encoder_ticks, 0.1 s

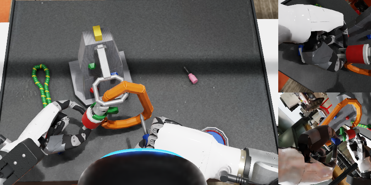R joints -41 -96 72 -46 -72 10 -32, 211 -22 204, 54 47 -70, -20 88 43, 13, tips 5 86 180, -5 117 177, -14 82 116, -32 84 115, -51 89 116. L joints 2 63 -26 -11 -27 -6 2, 277 95 114, 18 -92 -34, -98 -20 3, 29, tips -3 -80 182, -12 -125 180, -21 -81 116, -38 -83 114, -56 -87 113. Camera 2 17 861, 42 -3 -91, -1 -100 3
1577,958,2862,1523,1227,2165,1680,13,5,86,180,-5,117,177,-14,82,116,-32,84,115,-51,89,116,2065,2767,1757,1920,1742,1983,2073,29,-3,-80,182,-12,-125,180,-21,-81,116,-38,-83,114,-56,-87,113

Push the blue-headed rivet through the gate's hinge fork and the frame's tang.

1577,958,2862,1523,1227,2165,1680,0,5,86,181,-5,118,177,-14,82,116,-32,84,115,-51,89,116,2066,2768,1757,1913,1739,1988,2076,0,-3,-79,182,-12,-124,180,-21,-81,116,-38,-83,114,-56,-87,113
